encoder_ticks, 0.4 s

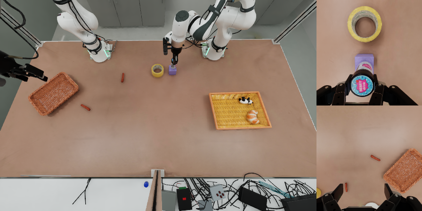R joints 1 0 -1 -88 2 84 1, 532 -519 467, -8 3 -100, -3 -100 -2, 89. L joints -20 -13 -48 -150 -15 141 35, 177 142 145, -1 -1 -100, -100 -1 1, 47. Camera 822 25 938, -33 -1 -94, 0 100 -1
2055,2049,2036,1045,2067,3006,2064,89,1825,1902,1498,337,1872,3656,2447,47

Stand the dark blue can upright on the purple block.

2055,2049,2036,1045,2067,3006,2064,89,1844,1936,1479,342,1921,3676,2403,6
